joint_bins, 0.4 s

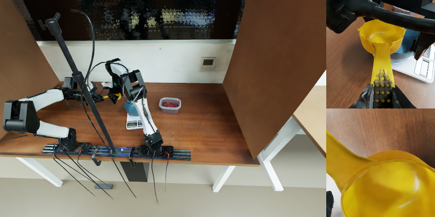R joints 38 117 113 -83 -9 -38, 299 27 181, -6 16 -99, 97 -23 -10, 87. L joints 0 60 39 -27 48 40, 265 121 206, 44 -74 -51, -85 -52 1, 19. Camera -454 -335 817, 72 6 -69, 6 -100 -2

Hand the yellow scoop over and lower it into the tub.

119 104 115 133 129 136 235 128 128 128 128 128 128 8
